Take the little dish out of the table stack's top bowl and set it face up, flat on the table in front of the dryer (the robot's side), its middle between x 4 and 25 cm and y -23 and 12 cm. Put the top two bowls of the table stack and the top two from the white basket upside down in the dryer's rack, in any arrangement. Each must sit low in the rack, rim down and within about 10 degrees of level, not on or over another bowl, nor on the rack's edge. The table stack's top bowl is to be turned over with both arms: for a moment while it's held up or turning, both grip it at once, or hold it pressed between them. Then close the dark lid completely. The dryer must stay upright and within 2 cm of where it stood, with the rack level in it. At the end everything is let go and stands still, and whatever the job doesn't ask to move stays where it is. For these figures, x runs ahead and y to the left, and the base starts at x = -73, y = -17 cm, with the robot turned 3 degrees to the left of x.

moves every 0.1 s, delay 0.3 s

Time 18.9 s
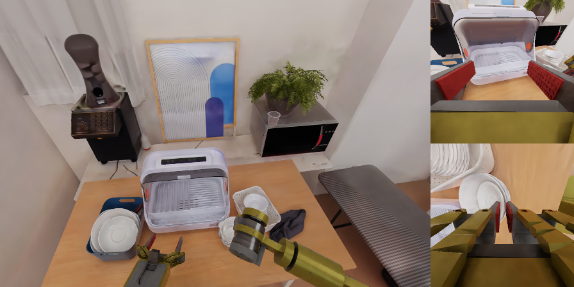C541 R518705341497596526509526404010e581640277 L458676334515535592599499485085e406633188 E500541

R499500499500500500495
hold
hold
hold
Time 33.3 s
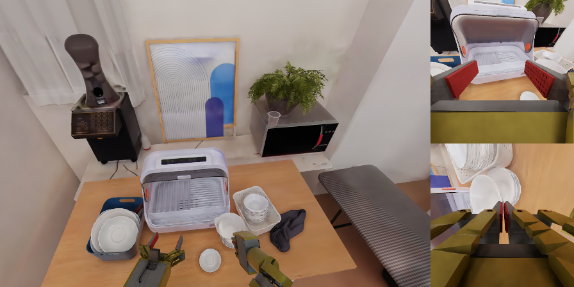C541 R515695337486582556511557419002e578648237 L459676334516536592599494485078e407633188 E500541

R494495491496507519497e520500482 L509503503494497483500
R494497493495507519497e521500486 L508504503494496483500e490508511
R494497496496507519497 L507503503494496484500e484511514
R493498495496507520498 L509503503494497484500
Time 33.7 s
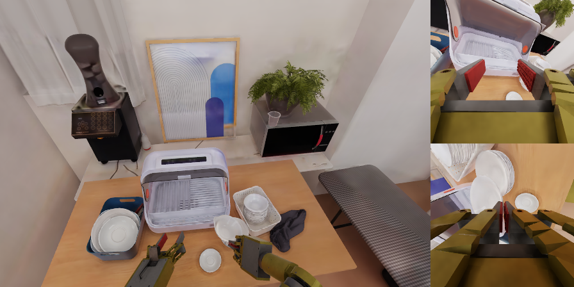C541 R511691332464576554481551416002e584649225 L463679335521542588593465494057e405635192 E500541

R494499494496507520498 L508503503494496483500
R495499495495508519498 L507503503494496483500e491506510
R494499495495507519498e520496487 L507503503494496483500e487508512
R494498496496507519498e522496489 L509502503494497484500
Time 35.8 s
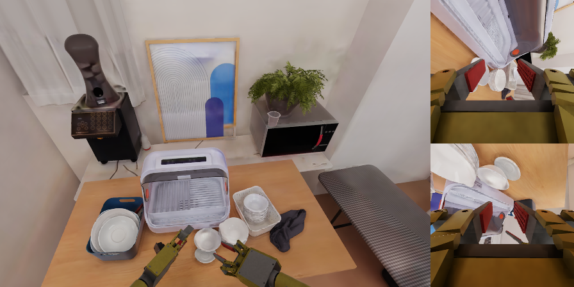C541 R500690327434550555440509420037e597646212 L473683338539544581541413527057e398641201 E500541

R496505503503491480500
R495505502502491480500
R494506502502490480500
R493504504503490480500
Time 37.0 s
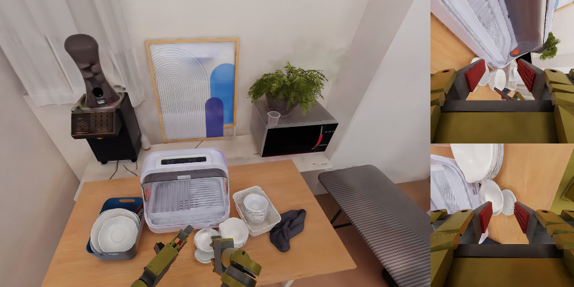C541 R495701329482590541509543410038e570645251 L473683338539544581541413527057e398641201 E500541

R500502501
hold
hold
R499506502500500500478
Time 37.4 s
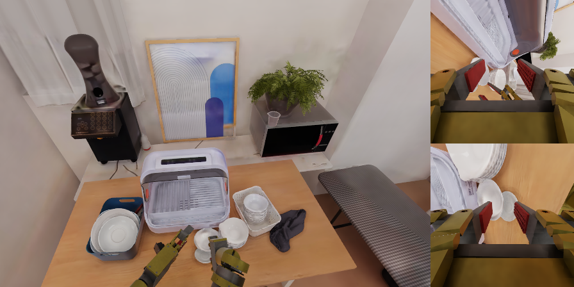C541 R494707332485590541513543411038e568644254 L473683338539544581541413527057e398641201 E500541

R497512505501500500478
R498513506501500500485
R498512505
R498511504
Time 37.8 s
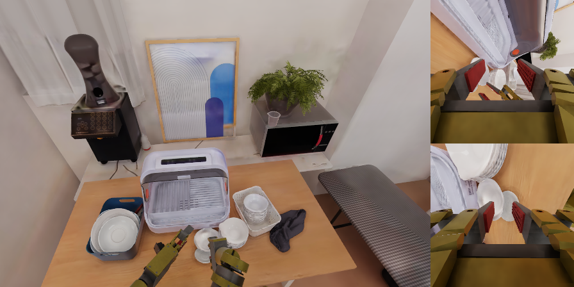C541 R493707332485590541513543411031e568644255 L473683338539544581541413527057e398641201 E500541

R499509504
R499508505
R499508504
R499505502500500500485
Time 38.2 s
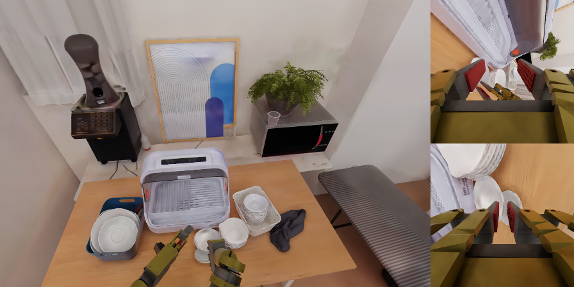C541 R492713335485589542513544411014e569644256 L473683338539544581541413527057e398641201 E500541

R500501501501500500485
R500500500500500500493
hold
hold
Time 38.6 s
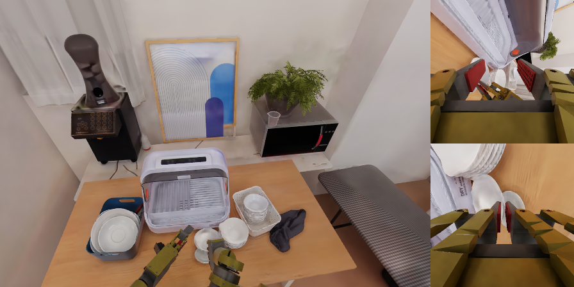C541 R492716336485589542513544411005e568644257 L473683338539544581541413527057e398641201 E500541

hold
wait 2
R498496496496500499497
R497492491492500499497
R496488491492500499497
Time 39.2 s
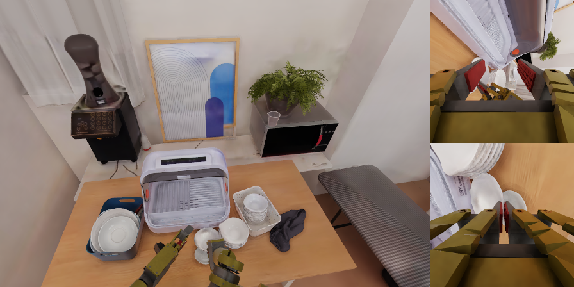C541 R492716336484589542512544411003e568643257 L473683338539544581541413527057e398641201 E500541

R496487492492500499497
R495484496496500500497
R496481498
R498489498
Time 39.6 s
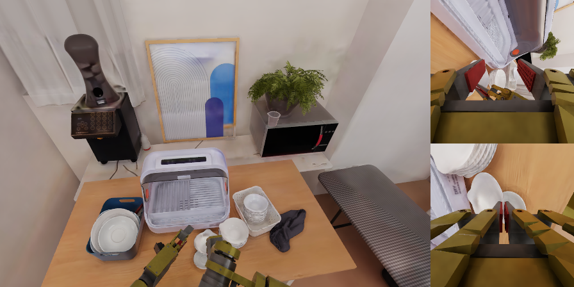C541 R491713332487594532513533407003e566641262 L473683338539544581541413527057e398641201 E500541

R499497500
hold
hold
R500486496499503506497 L501500501
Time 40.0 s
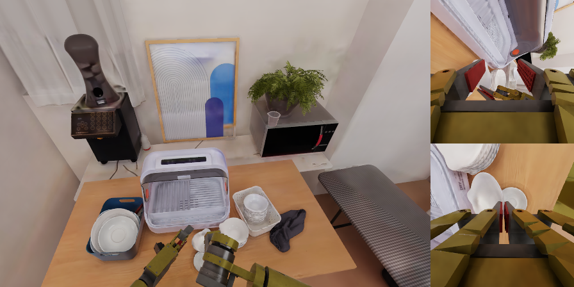C541 R490708331487594530513532406003e566640266 L473683338539544581541413527057e398641201 E500541

R500473493499507512497 L501500501500500498500
R500474494499508515497 L501500500499500497500
R501480494499508515497 L501501500499499498500
R503487495498509516497 L502500501499499497500
R503493497498509517497 L502500501499500496500e489504508
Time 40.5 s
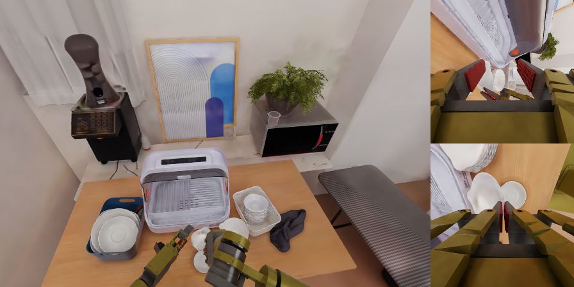C541 R489700329477592530503532405003e569642262 L473683338540543581540412528057e398642201 E500541

R505496498499509516497 L502500501499500497500e488504508
R505497497499509516497 L502500501499500498500
R505497497498510517497 L503500501499499497500
R504497497498510517498 L502500501499499497500
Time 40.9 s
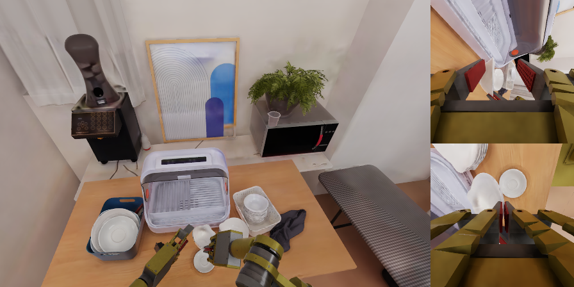C541 R490694328458585534482529406003e578647251 L473683338541543580535411530057e397642203 E500541

R505497497498509517498e524502470 L502500500499500497500e494501504
R505497497498509517498e524500470 L502500501499500497500e493502505
R506498498498509516498 L501501501500499497500
R504497498498509517498 L502500501499499497500
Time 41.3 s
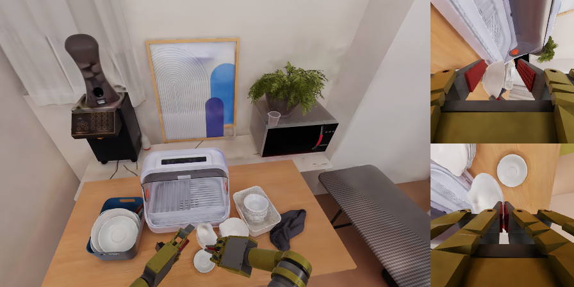C541 R490692328442572540462520410002e587650236 L474683339542543580532411531057e397643204 E500541

R505498497498509516498 L502500501499500497500e494502505
R505497497499510516498 L502500500499500497500
R504497497499510517498 L501501501499499497500
R504497497498509517498e514494482 L502500501499499497500
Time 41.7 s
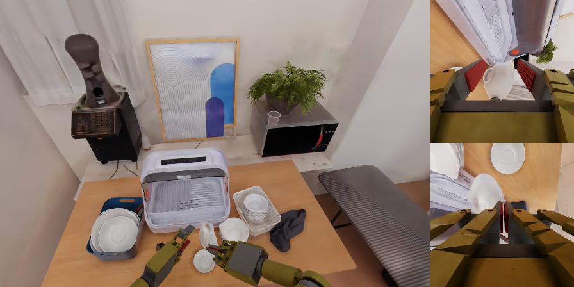C541 R492689328431555547447505416002e595649224 L475684339543543580528410533057e396643204 E500541

R505498498498509516498e513495486 L502501500499500497500e496501503
R504498498498509516498 L502500501499500497500
R504497498498509517498
R504496498499509517498
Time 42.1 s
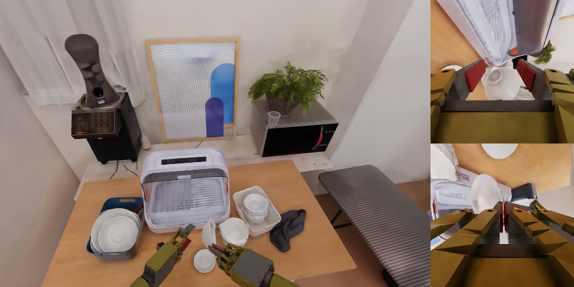C541 R493686327427537557435488425002e600647213 L475684339544542580524409535057e395643205 E500541

R504497497499509516498
R503499497498509516498
R502499498499505509498
R499503498
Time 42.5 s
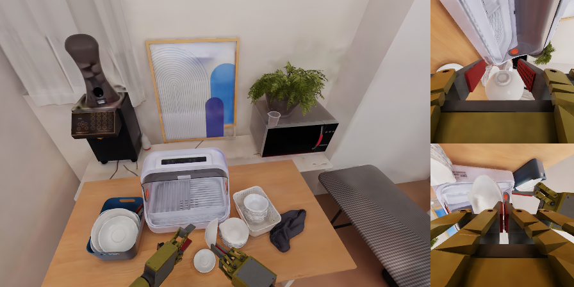C541 R495684327428518567431469435002e603645210 L476684339544542579523409535057e394643206 E500541

hold
hold
hold
hold
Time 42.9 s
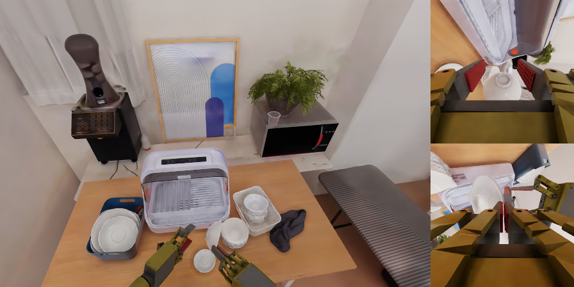C541 R496684326431512571431460440002e603645210 L476684339544542579522409535057e395643206 E500541

L511501502501500501500
L521503504501500502500
L522503503500500502500
L521503503500500503500
L517502502e507503509
L513501500e499504509
L511501499
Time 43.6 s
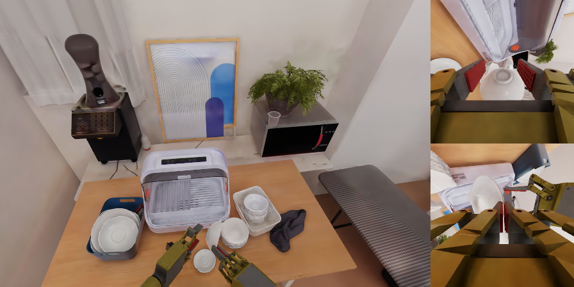C541 R496684326431512571431460440002e603645210 L483686340543543579525410535057e402644207 E500541

L508502499
L504501499500500500494
L501500499500500500494e495502504
L500500500500500500488e494502504
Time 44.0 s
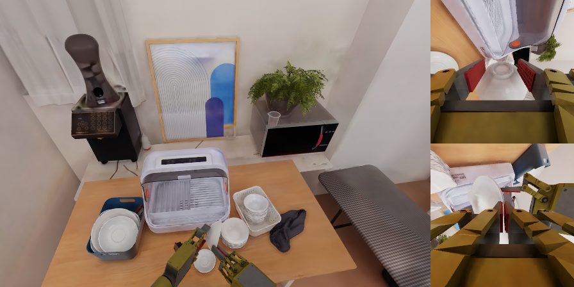C541 R496684326431512571431460440002e603645210 L489687340543543579526410535057e404645210 E500541

L501500500500501501488
L501500500500501500488
L501499500500500500488
L500500500500500500494
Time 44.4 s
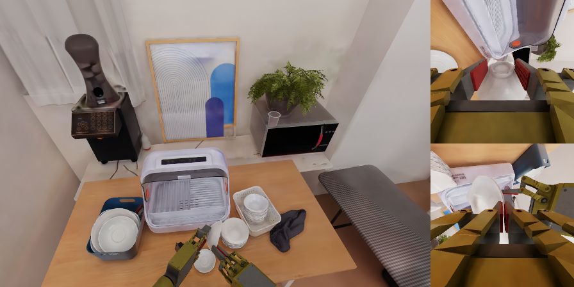C541 R496684326431512571431460440002e603645210 L489687340542543580526410535046e404645210 E500541

L500500500500500500494
L500500500500500500494
L500499500500500500504
L500500499
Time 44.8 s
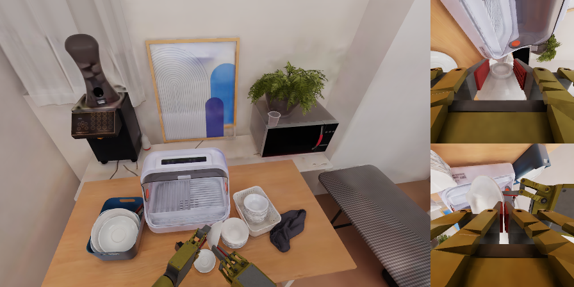C541 R496684326431512571431461440002e603645210 L489687341543543580527410534043e404645211 E500541

hold
hold
hold
hold
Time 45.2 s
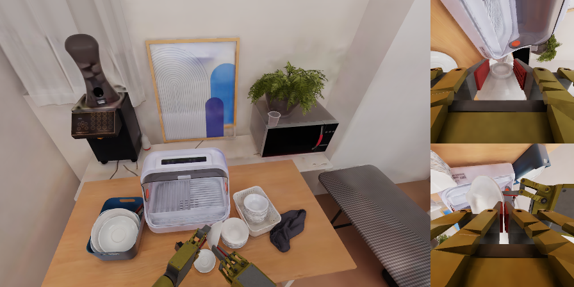C541 R496684326431512571431460440002e603645210 L489687341542543580527410535043e404645211 E500541

hold
R500500500500500500514
R500500500500500500514
R500499500500500501512
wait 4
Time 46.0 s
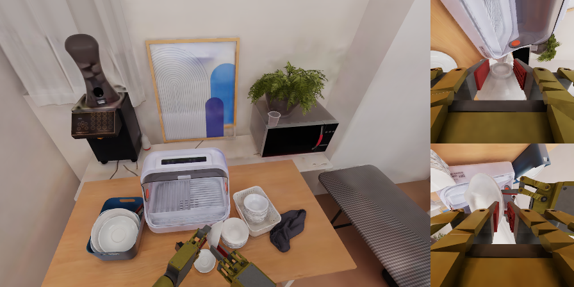C541 R496683327431511571431460439014e604645210 L489687340543543580527410534043e404645211 E500541

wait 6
R509498492500500499509
R518497484500499498509
R523496488501497492531 L478494506502501506500e473506513
R525495495502495486526 L457488512504503512500e455508519
R527492502504494482518 L468491513506504517500
R527492506504493480500 L482496513506504519500
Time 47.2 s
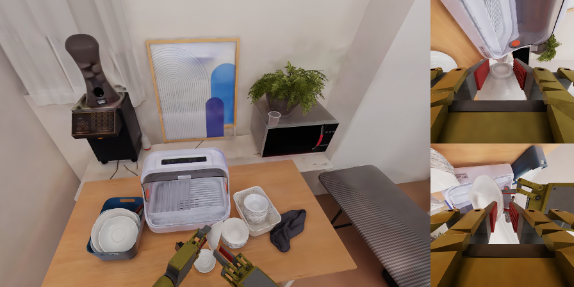C541 R500683323430513570431462438024e608643207 L488686341542544580528410534043e403645212 E500541

R525495510504492479500 L495498514506504520500
R523496515505492479500 L502500515507504522500
R520498519505493479500 L505501515507504521500e519503514
R517502520504492478500 L505501515507504521500e520501512
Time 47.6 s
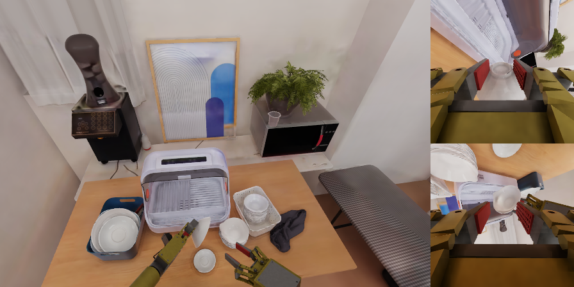C541 R510681323429528565430482431046e614641203 L476684345536547581549417526043e392648219 E500541

R517501521505491478500e564492593 L504502514507504522500
R518501521506491477500 L504501515507505522500
R517502521506491477500 L504502515507505521500
R518501523506491477500e512480569 L505500515508504521500e516499515
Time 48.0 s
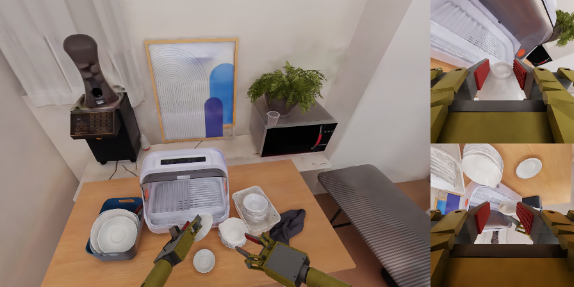C541 R520682331435550558438510422046e629641225 L477685352524548584578439512043e400649227 E500541

R515499523505491479500 L505500514507504522500e517499514
R516500523505491479500 L505501515507504522500
R517500523505492478500e476505523 L504502515507504522500
R514500521505492479500e471508519 L504500515507505522500
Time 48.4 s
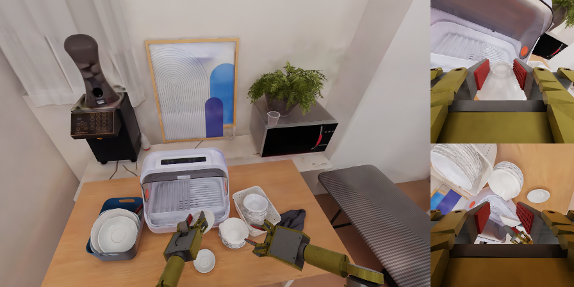C541 R527684338447565555454533417046e643634257 L480686357517545588593463501043e405650234 E500541

R513500521504493480500 L503499509504503512500
R514500522504493479500 L501499503
R515500522504492479500e471505516
R513501521504492480500e471505512
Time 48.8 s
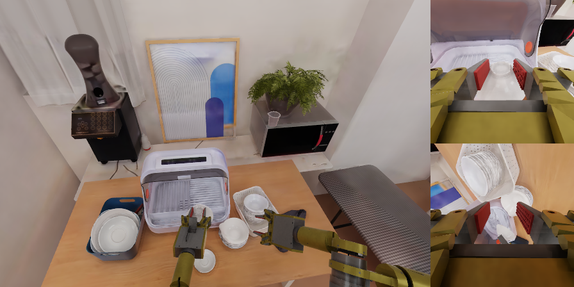C541 R535685347464576554481550416046e635634270 L481687364508539592600497492043e410649242 E500541

R508507518503495486500 Le503499495
R504511517502497491500 Le504499495
R501515516501498495500e483511491
R498518515e481516481
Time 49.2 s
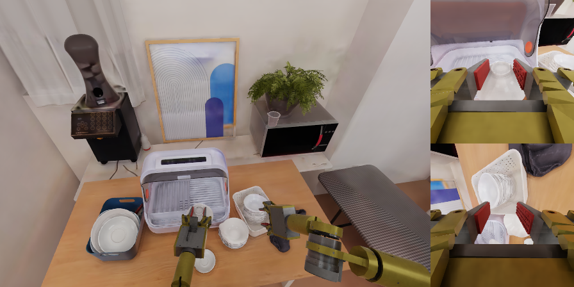C541 R543686356484582555508556418046e624635279 L481687364508539592600499492043e410649243 E500541

R498513506
R500503501
hold
hold
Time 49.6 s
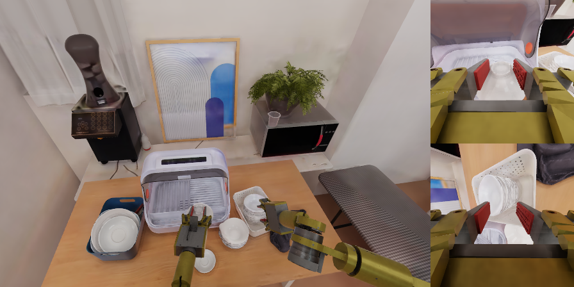C541 R544693363489582556516557419046e617638277 L481686365508538592600499492043e411649242 E500541

hold
R500504504501500500473 L505502523
R501508508501500500473 L510504546
R502510508500500500482e487509486 L510503554
R502509509e483512482 L511503554
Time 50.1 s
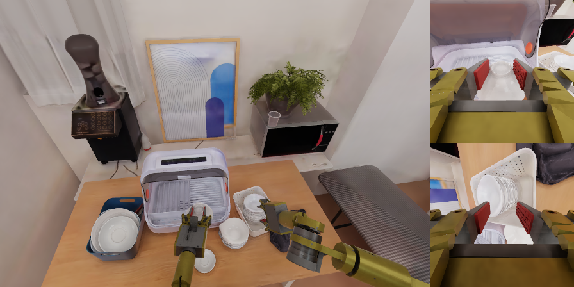C541 R543694364489582556516557420042e616639276 L482687366508539592600500492043e412648244 E500541

R499509505500501501505 L510506548e513480555
R499507505 L510509542e513477553
R500507504e488506491 L509518525
R500506505e485507489 L507525511
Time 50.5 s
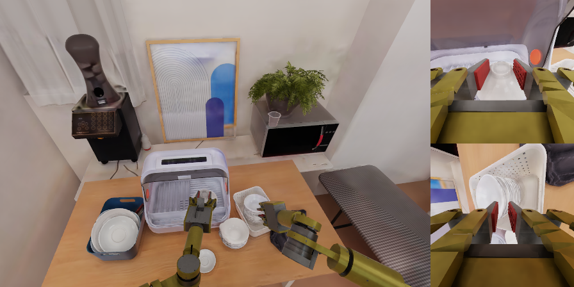C541 R544698367489582557516558420017e612641272 L487690387508539592600499492042e419644262 E500541

R499504501499500500490 L506524504
R500500500499500500490 L504524499
R500499500500500500493 L504516498e512479526
Re490511493 L502509499e506497511
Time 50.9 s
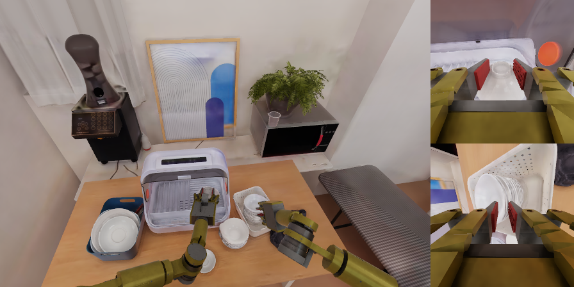C541 R544700369489581557516558420016e609643269 L490700396507539592600499492042e424636277 E500541

R499502502e488511493 L503506498
R498505503 L500508499
R501501503500500500495 L500503500500499500514
R501500501500500500495e496507499 L499501500500499500513e500507499
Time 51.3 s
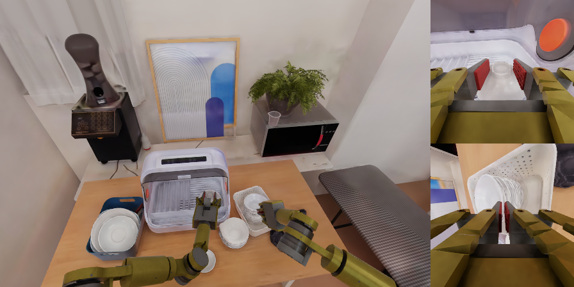C541 R544700370489582557516558420004e607644268 L491705395508538592600500492042e428630285 E500541

L500502500500500500510
hold
hold
hold
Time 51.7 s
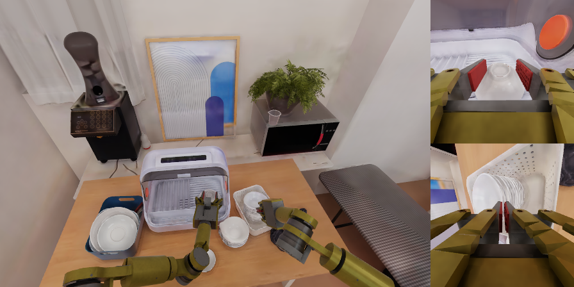C540 R547692368488582557517558420003e611638267 L495698392506538592600500494053e433623281 E500541

hold
R500498499497500499497
R500495497493500498497
R500493498493500499497
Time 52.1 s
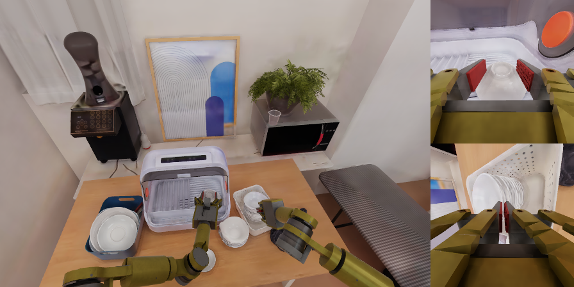C540 R547692368488582556517558420003e610638267 L494698392505538592600500494054e433623281 E500541

R500493499493500499497
R500496500496500499514
R499497502500500500509
R500500500500500500507
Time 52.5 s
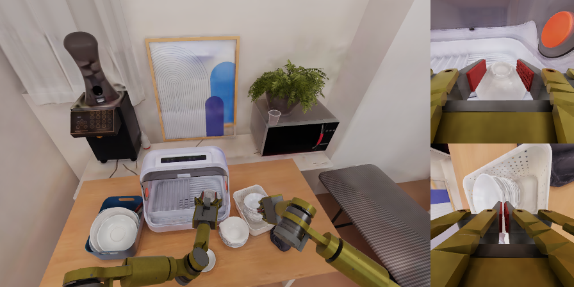C540 R547691367490586550518551416003e608636271 L494698392505538592600500494054e433623281 E500541

hold
hold
hold
hold
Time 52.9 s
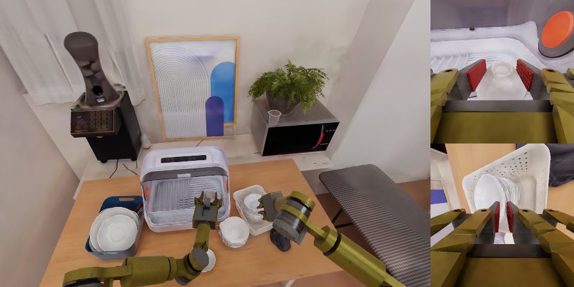C540 R547690367491588547518548414011e607635273 L494698392505538592600500494054e433623281 E500541

hold
R499503502505500501500
R499505504510500502500
R501506499505500501488e502508482
R501504498500500500488e497504493
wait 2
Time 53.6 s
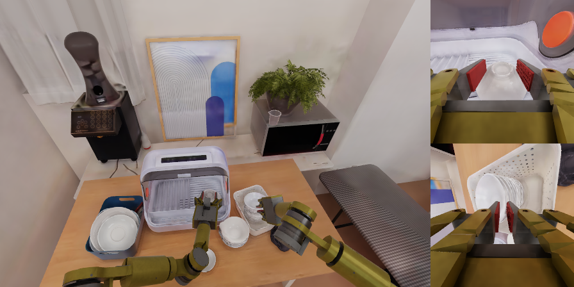C540 R547691368489584553517555418008e608637269 L494698392505538592600500494054e433623281 E500541

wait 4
R500493498
R500486497
R500478497
R500472497
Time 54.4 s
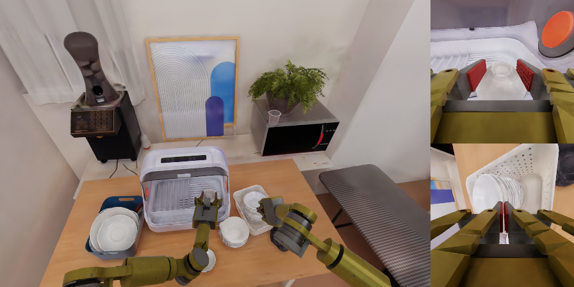C540 R548691367489584553517554418002e608638268 L494698392505538592600500494054e433623281 E500541

R500484499e493501500
R499497500e494503496
hold
hold
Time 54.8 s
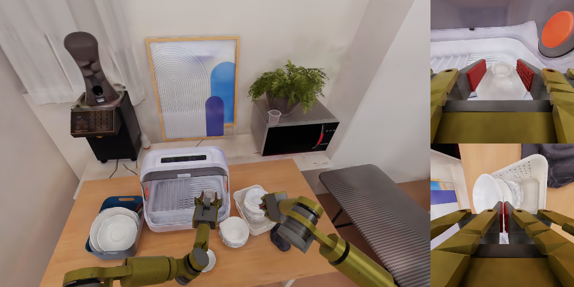C540 R548682366489584553517555418002e607637270 L494698392505538592600500494054e433623281 E500541

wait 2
R497495494499504509498 L500492497
R494489488498507518498 L500483494
R493489485497508520498 L496473486
R491491484496508520498 L490468480e471530465
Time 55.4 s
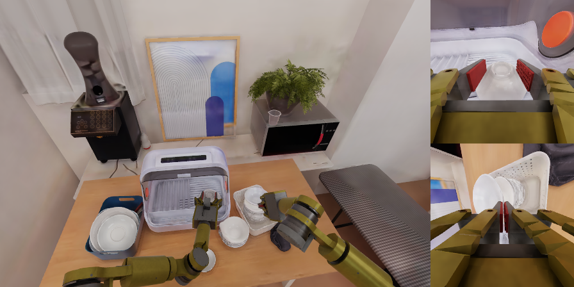C540 R547680366487584553515555418002e605638268 L495697392506538592600500494054e432624280 E500541

R487493484497508520498 L484474470499499496500e472531453
R484497483497508519498 L476482464498498495500
R481500481496508520498 L472489458498499494500
R479502481496508520498 L472491456498499492500e472519444
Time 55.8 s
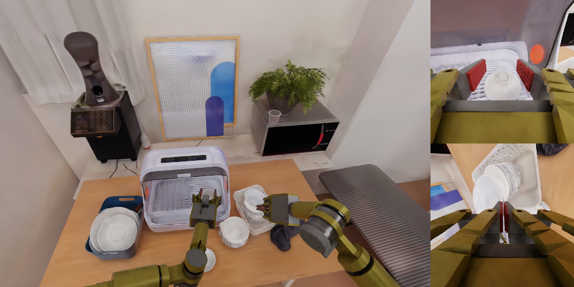C540 R543676360469579552489552415002e606641257 L493684386506537593600499493054e421633271 E500541

R477502481496508520498 L474495457497498492500e481515438
R477503480496508520498 L476497460496497490500
R477503480496509520498 L483498466495498488500
R477503480496509520498 L488498471495498486500e492502456
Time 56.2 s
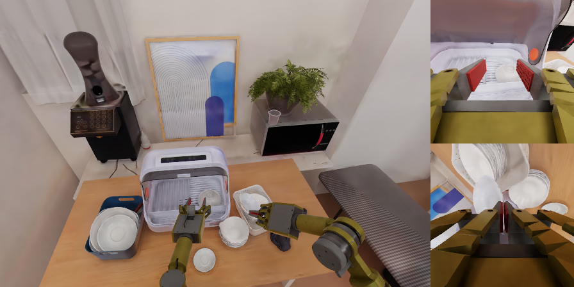C540 R534675352452570553464540416002e604643241 L482678368508539592599489496054e409642250 E500541

R478504479496508520498e503495462 L494499478495497484500e501500457
R478505479496508520498e507494466 L498502482494496482500
R478503480497507519498 L501501485494496481500
R478504479496507519498 L503500487494496481500
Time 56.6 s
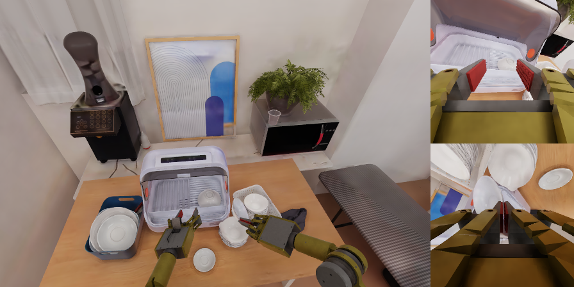C540 R524674345440555558444522420002e599643223 L476676355513543589595470500054e403644232 E500541

R478505480496508520498 L503501487493496481500e503496475
R477504479496508520498 L502501488493497481500e503496474
R477503480496508520498 L502501487494496481500
R477503481496508520498 L502501487494496481500
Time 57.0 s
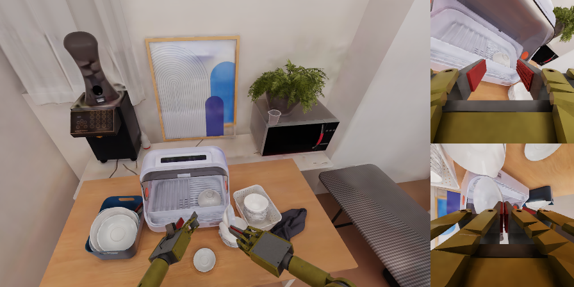C540 R514674337432538563431498427001e601640210 L477676349521546586582444510054e402643222 E500541

R477504480496507519498 L503501487494496481500
R477503481497507519498 L502501488494496481500
R487504487498503510498 L502501488494497481500
R497503496 L502501488494497481500
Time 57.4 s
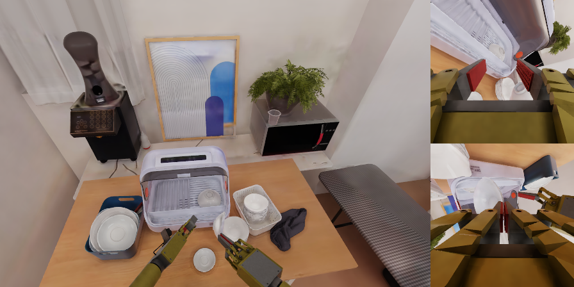C540 R504674330432520570427472437001e602638204 L478675344531546583560423520054e402641213 E500541

L502501487493496481500
L502501487494496481500
L501501493497498490500
L499503498
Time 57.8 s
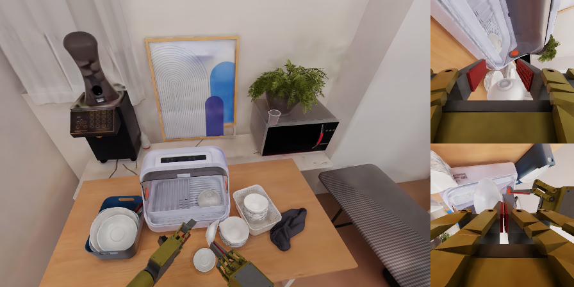C540 R499676325432513573429461441001e606638206 L480675339540543581533411531054e400639205 E500541

hold
hold
hold
L511502503499502500495
